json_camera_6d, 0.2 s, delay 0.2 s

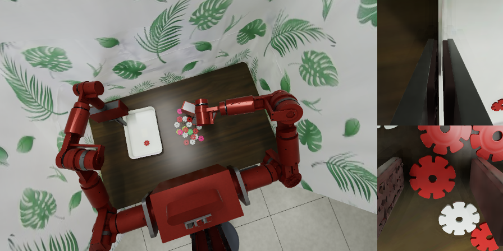R 47 -45 926, -1 14 99, -93 -35 4, 43. L -353 -9 897, 22 43 88, 96 -24 -12, 2. Camera 926, 1 -14 -99
{"right": {"position": [0.047, -0.045, 0.926], "rotation": [-0.357, 0.925, -0.134, -0.934, -0.354, 0.042], "gripper": 0.043}, "left": {"position": [-0.353, -0.009, 0.897], "rotation": [-0.155, -0.873, 0.462, 0.964, -0.237, -0.124], "gripper": 0.002}}

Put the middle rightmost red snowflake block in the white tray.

{"right": {"position": [0.048, -0.044, 0.929], "rotation": [-0.363, 0.923, -0.132, -0.932, -0.360, 0.044], "gripper": 0.043}, "left": {"position": [-0.353, -0.009, 0.897], "rotation": [-0.155, -0.873, 0.463, 0.964, -0.237, -0.124], "gripper": 0.000}}
